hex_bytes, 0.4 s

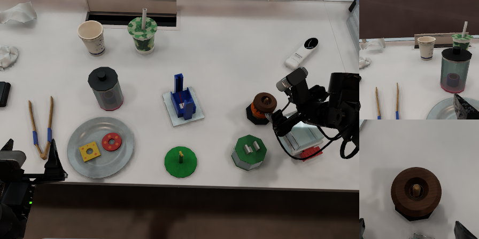R 274 632 371, -39 74 55, 82 1 57, 83. L -311 575 239, -1 4 100, 100 1 1, 88. Camera 737, 2 88 47, 100 -2 0

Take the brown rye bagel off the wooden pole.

7FC82183581084F7F80C0800800800800800800000
